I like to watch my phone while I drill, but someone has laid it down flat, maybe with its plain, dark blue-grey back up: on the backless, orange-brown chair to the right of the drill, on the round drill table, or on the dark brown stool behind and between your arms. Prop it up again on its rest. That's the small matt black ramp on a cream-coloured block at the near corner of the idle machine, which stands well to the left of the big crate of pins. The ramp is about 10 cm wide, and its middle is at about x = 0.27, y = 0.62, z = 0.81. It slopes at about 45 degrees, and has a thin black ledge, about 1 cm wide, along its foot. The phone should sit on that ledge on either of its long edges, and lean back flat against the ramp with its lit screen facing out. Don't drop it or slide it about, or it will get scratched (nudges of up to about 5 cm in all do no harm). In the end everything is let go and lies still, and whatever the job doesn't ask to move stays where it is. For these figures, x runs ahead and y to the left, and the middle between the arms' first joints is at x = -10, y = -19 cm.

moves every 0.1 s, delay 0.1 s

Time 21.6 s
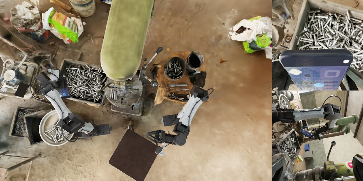C579 R516779237402499520504401514098 L362810324483591538599516506079

L412491486480509535490
L412488484479508533490
L415486482478506531490
L422484480479505528490
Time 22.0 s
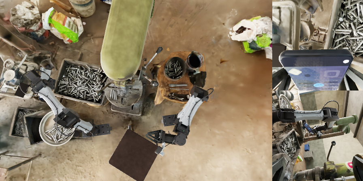C579 R516779237402499520504401514098 L336807322457587526589546494079

L429484479480503525490
L439485478482502521490
L446485479483500518490
L456488481485500515490
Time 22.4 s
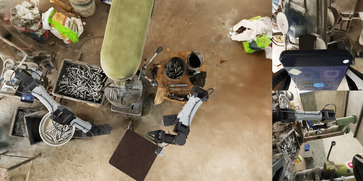C579 R516779237402499520504401514098 L317803318440578514577562484079

L461488484487499513490
L470491486490499510490
L476492488492499508490
L483494490494499506490
